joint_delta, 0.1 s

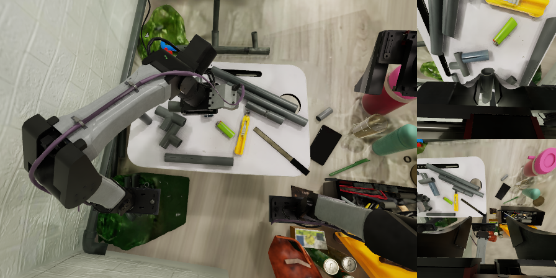R joints -12 85 111 -88 -6 -10, 271 -327 306, 47 0 -88, -1 -100 0, 87. L joints -35 102 81 -55 15 56, 289 61 94, 3 -34 -94, -100 3 -5, 31. Camera 56 -2 712, 22 4 -98, 6 -100 -3

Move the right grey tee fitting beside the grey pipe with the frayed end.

L564523519467525568469
